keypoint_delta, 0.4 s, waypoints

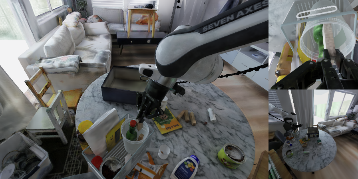R 44 401 319, -35 91 -22, 60 4 -80, 15. Camera 591, 3 63 78, 100 -5 0

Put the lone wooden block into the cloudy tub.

R500516502508500492489500516
